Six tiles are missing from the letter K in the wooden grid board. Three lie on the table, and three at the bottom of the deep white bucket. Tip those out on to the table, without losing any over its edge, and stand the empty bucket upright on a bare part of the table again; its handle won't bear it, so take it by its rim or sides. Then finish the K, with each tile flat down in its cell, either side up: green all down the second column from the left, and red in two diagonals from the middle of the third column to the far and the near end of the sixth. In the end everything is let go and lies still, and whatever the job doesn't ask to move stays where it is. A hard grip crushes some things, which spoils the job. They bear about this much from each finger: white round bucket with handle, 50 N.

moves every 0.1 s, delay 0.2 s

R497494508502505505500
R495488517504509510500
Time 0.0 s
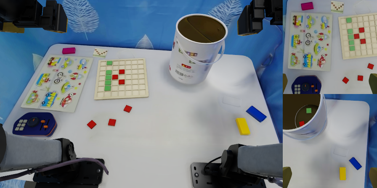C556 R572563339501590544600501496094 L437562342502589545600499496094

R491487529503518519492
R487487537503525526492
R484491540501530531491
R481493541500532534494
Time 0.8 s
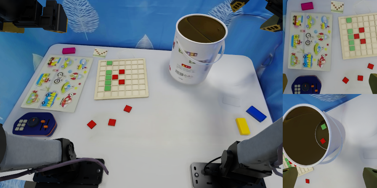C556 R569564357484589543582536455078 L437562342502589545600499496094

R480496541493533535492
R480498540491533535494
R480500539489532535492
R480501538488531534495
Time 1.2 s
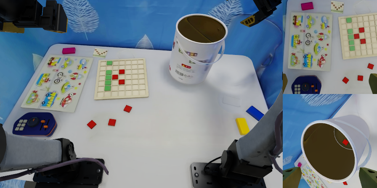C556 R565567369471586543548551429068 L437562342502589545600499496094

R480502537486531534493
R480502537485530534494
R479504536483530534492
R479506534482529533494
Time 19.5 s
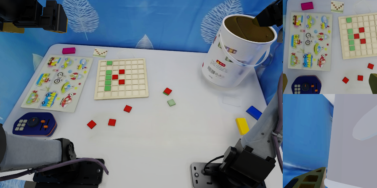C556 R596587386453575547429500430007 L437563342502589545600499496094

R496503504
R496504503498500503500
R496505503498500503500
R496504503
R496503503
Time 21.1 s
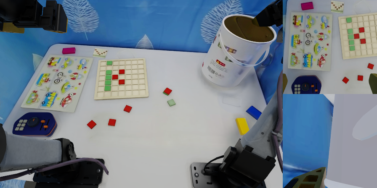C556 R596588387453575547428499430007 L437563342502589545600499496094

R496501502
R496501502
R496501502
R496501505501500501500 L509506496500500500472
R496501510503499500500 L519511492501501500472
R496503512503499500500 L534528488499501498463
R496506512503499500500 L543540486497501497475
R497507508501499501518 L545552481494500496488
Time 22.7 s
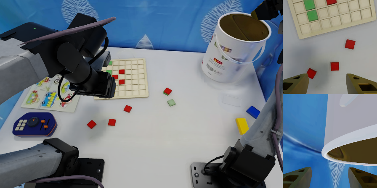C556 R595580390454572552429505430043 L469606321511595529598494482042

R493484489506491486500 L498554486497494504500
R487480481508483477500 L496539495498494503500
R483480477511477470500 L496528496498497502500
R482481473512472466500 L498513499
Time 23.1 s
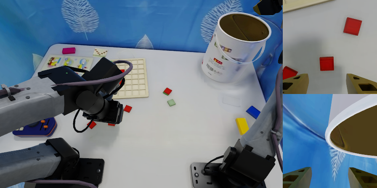C556 R594575390455570555433514427043 L472626313508596525599496484042

R484481471512470464500 L499505499
R486485470511469463500
R487489469510468463500
R488492467509468463500
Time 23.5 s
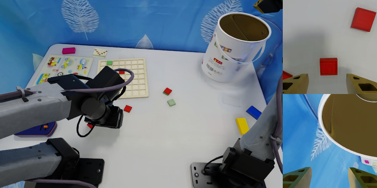C556 R587567383461575554461539417043 L471630312507597524599496485042

R489492466509467462500
R490493465508467462500
R491493465508466462500
R493496464507466463500
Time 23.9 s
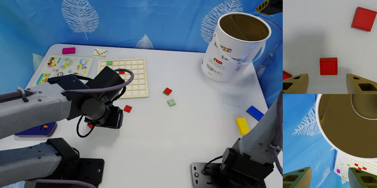C556 R581563373468580550502554416043 L471631312507597523599496485042

R494498464506465463500
R496500464506465463500
R496501464505465463500
R498502463504465463500
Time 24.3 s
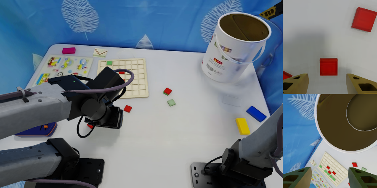C556 R576560362477584549546554429043 L471631312507597524599496486042

R498503462503465463500
R500506463502465463500
R502507463501465463500
R504508467500468466500
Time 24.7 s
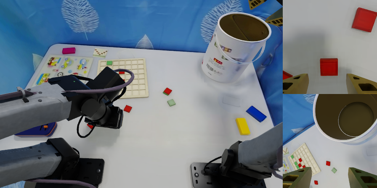C556 R572559350487587548581538455043 L471631312507597524599497486042

R505509470499471469500
R506513481496477477500
R507517491494483483500
R507516497494490489500
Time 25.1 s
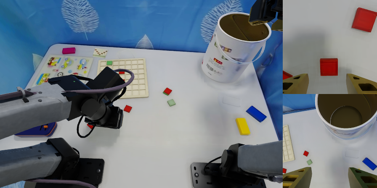C556 R570559340495587548598514484043 L471631312507597524599497486042

R506514497495494492500
R505511498496497494500
R505510498497498495500
R505509499497499495500
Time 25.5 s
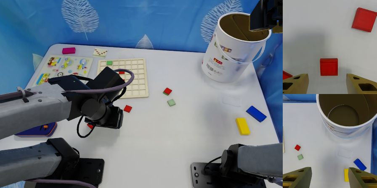C556 R571561339497589546600506494043 L471631312507597524599497486042

R505508499497499495500
R505508499497499496500
R505508499497499496500
R505508499497499496500
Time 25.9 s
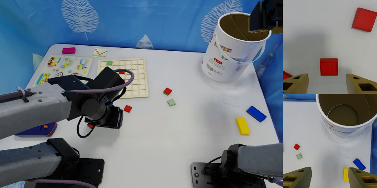C556 R571561339498589546600505495043 L471631312507597524599497486042

R505508499497499496500
R505507499497499496500
R505508499497500496500
R505508499497500496500
R505508498497500496500
R505507499497500496500
R505508499497499496500
R505507499498499496500
R505507499497500496500
R505508498497500496500
R505508499497500496500
R505508499497500496500
R505507499497500496500
R505508499497500496500
R505507499498499496500
R505507499498499496500
R505508499497500496500 L502505502499500501500
R505508498497500496500 L503511503497501503500
R505508498497500496500 L501515501496501504500
R505508499497500496500 L499514499495501505500
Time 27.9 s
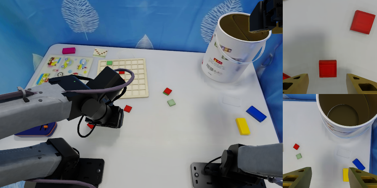C556 R571561339498589546600505496043 L472631313507597524599496486042

R505508499497500496500 L499510499496501503500
R504507499497500496500 L499508499497501503500
R504507499497500496500 L499504500
R505507499498500497500 L499503499
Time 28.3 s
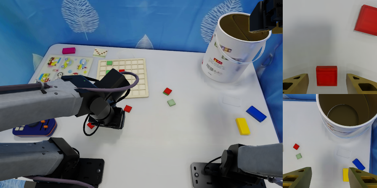C556 R571561339498589546600504496043 L472635313504598520599499486042

R505507499498500497500 L499502499
R505508498497500496500 L499502499
R506508498497500496500 L499502499
R506508498497500496500 L499502499
R506508498497500496500 L499502499
R506508498497500496500 L499502499
R506508498497500496500
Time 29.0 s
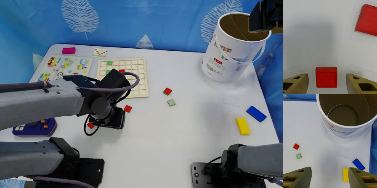C556 R571561339498589546600504496043 L472636313503598520599500485042

R506508498497500496500
R506508498497500496500
R505506499498500497500
R503503500
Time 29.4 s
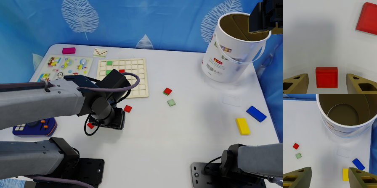C556 R571562339498589545600504496043 L472636313503598519599500485042

R502502500
hold
hold
hold
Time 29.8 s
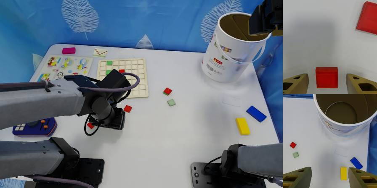C556 R572563339500590544600502496043 L472636313503598519599500485042

hold
hold
hold
hold
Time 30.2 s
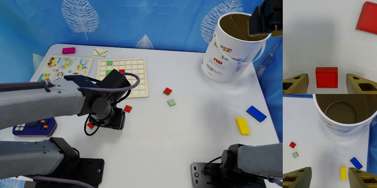C556 R572564339500590543600502496043 L472636313503598519599500485042

L500500500500499500477
L500500500500500500477
L500500500500500500489
hold
hold
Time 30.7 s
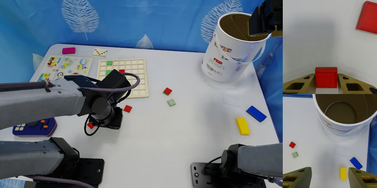C556 R572564339500590543600501496043 L472636313503598519599500485023

hold
L500500501500499500507
hold
L505489506505499496500
L510479512509500492500
L508459512508497494500
L505445509504495497500
L509448527501494499500
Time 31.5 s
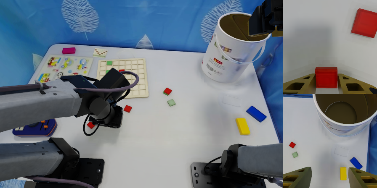C556 R572564339500590544600501496043 L472633313505597522599498485023

L516459547501494499500
L518477562500494499500
L518488568500496498500
L521490573503497496500
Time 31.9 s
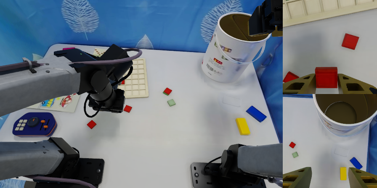C556 R572563339500590544600501496043 L475621322502598521599500490023

L522489575503498495500
L521490573502498496500
L520491573502498496500
L520491573502497496500
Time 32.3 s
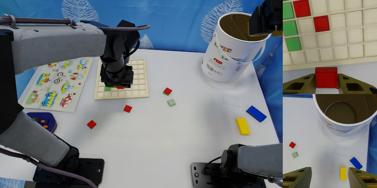C556 R572563339500590544600501496043 L480621344500598521600501495023

L518491572502497497500
L518492572502496497500
L517494572502496496500
L512509558501494497500
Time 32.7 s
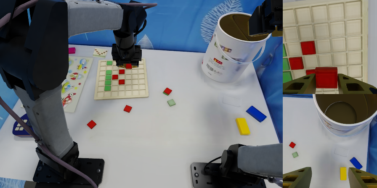C556 R572563339500590544600501496043 L486621368500598522600501498023

L507523544501491498500
L502529518497493500500
L499527504496495500500
L499511504499496499500
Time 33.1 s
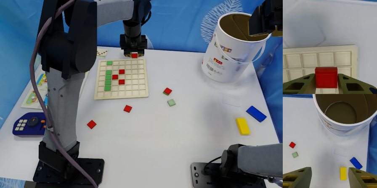C556 R572563339500590544600501496043 L490627384499598521600501502023

L499502504501497499500
L498501502500497499500
L498502502500497499500
L497502502500497499500
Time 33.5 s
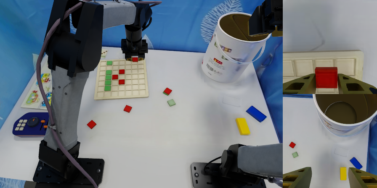C556 R572563339500590544600501496043 L490631385498598520600501503023

L497502502500497499500
L497502501499497499500
L497502501499497499500
L498501501499497499500
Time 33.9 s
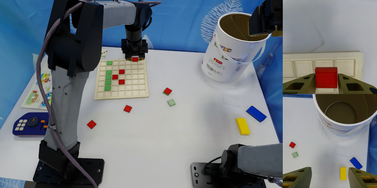C556 R572563339500590544600501496043 L490631385498598520600501503023

L498501501
L498501501500497499500
L498501501
L497501501499497499500
L497501502499497499500
L497501502
L498501502
L498501502
L498501502
L498501502
L498501502
L498501502
L498500502
L498500502
L499498502
L500497502
L500497502
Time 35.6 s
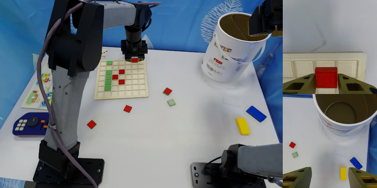C556 R572563339500590544600501496043 L490632385498598519600501505023

L500497502
L499501503
L499504503
L499505502
L500506502
L501505501
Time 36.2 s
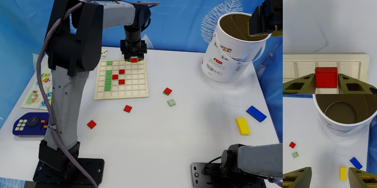C556 R572563339500590544600501496043 L489632385498598519600501506023

L501505500
L500505499
L501504499
L500504499
L500504499
L500504499
L500504499
L500504499
L500504499
L500504498
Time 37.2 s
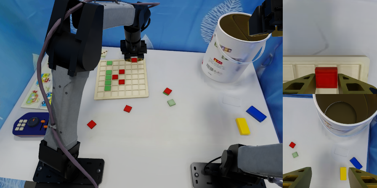C556 R572563339500590544600501496043 L489633386498598520600501506023

L499504498
L499504498
L500502499
L500502499
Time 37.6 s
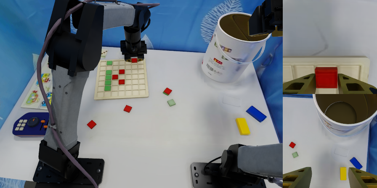C556 R572563339500590544600501496043 L489633386498598520600501506023

L500502499
hold
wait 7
L498499500500500501514
L497497500
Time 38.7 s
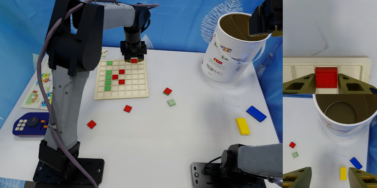C556 R572563339500590544600501496043 L489634385498598519600501506023

L496497499499500500496
L496498498499500500490
L496499497498500501495
L497501496
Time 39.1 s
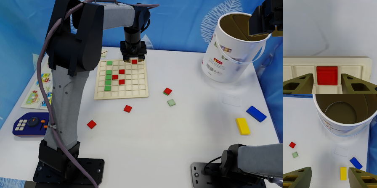C556 R572563339500590544600501496043 L489634385498598519600501506029

L498500497
L498500497
L498500497
L498500497
L498500497
L498500497
L498500497
L498500497
L498500497
L498500497
L498500497
L499500498
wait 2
L500493502501500499505
L501487504503500499505
L503478506505500498500
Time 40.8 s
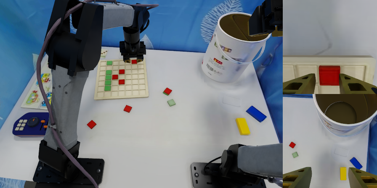C556 R572563339500590544600501496043 L488634385498598518600501506027

L505469509508500497500
L506450502506507496500
L506431496503513496500
L507437474504516495500
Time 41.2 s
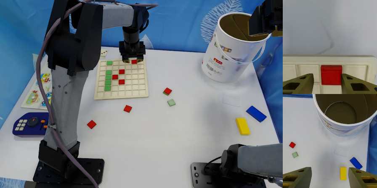C556 R572563339500590544600501496043 L487634384497599517600502506030

L508452458508516494500
L504470436505515496506
L506483429503515496506
L507488429503514496505
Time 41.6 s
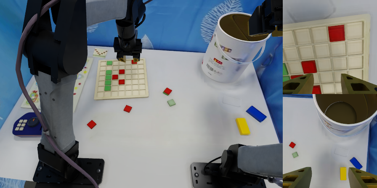C556 R572563339500590544600501496043 L485622371500599513600501494032

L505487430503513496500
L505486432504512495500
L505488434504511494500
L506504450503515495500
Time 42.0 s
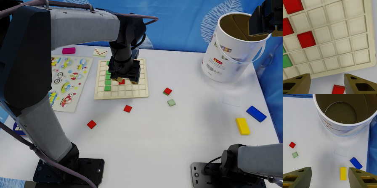C556 R572563339500590544600501496043 L484622344502600510598501479038

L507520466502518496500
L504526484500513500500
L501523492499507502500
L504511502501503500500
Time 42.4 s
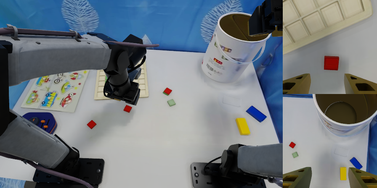C556 R572563339500590544600501496043 L484627327505599509594499465038

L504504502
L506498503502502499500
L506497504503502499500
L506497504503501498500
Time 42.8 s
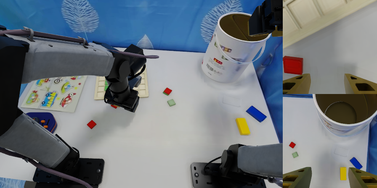C556 R572563339500590544600501496043 L483632325503600506592500462038

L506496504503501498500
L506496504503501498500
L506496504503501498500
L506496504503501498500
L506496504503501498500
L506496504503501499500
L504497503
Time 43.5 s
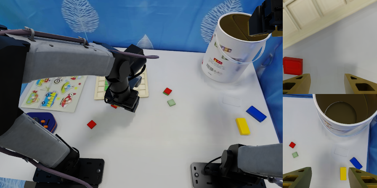C556 R572563339500590544600501496043 L483632326503600506592499462038

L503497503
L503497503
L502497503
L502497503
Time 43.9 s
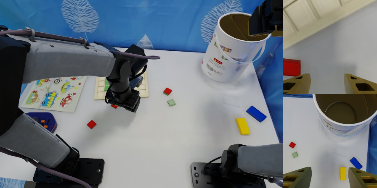C556 R572563339500590544600501496043 L484632326504600507592499461038

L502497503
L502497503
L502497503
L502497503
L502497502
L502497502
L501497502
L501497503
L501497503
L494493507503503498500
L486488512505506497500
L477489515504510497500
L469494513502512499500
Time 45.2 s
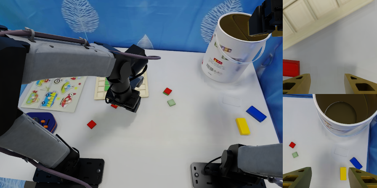C556 R572563339500590544600501496043 L484631326505600508591499459038

L472505506499512502500
L479510500496511503500
L489509497497509502500
L494507496497505501500
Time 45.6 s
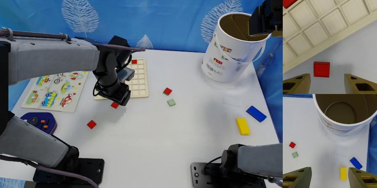C556 R572563339500590544600501496043 L475629332505599512588501453038

L496507495497503501500
L496506496497501500500
L496506496497501500500
L496506496497500500500
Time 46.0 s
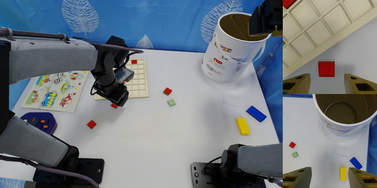C556 R572563339500590544600501496043 L474629332505599511585502448038

L496506496497500500500
L496506495497500500500
L496506495497500500500
L497506496497499500500
L497506496497499500500
L497506496497499500500
L497505496497499500500
L497505496497499500500
L497505496497499500500
L497506496497499500500
L497505496497499500500
L497505496497499500500
L497505497
L497505497
L497505496
L498504496
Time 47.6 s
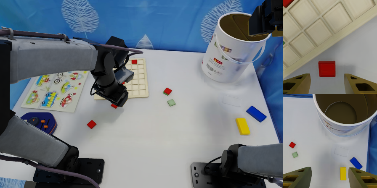C556 R572563339500590544600501496043 L474630332505599511585502447038

L498504496
L498504497
L498504497
L497508496496499501500
L496513496495499502500
L496516497494499502500
L497516498495499502500
L497513498496499502500
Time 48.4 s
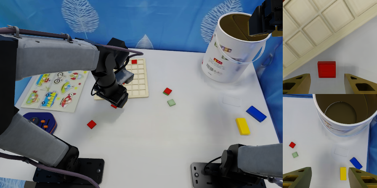C556 R572563339500590544600501496043 L473632331503600508585502447038

L497510498496499501500
L498507498
L498505499
L498503500
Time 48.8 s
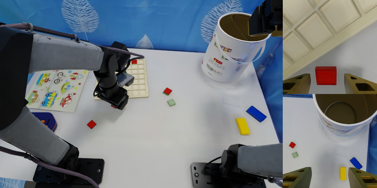C556 R572563339500590544600501496043 L473635331501600504585501447038

L498503500
L499503500
L499503500
L499502500
L499502500
L499502500
L499502500
L499502500
L499502500
L499502500
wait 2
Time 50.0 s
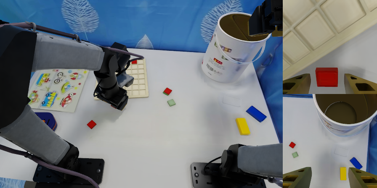C556 R572563339500590544600501496043 L473636331501600503585501448038

hold
hold
L501500500500501500482
L500500500500501500482
L500500500500501500491
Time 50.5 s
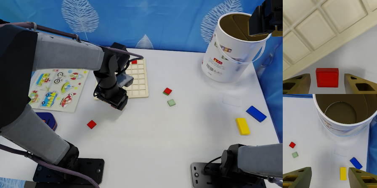C556 R572563339500590544600501496043 L473636331501600503586501448034

hold
hold
hold
hold
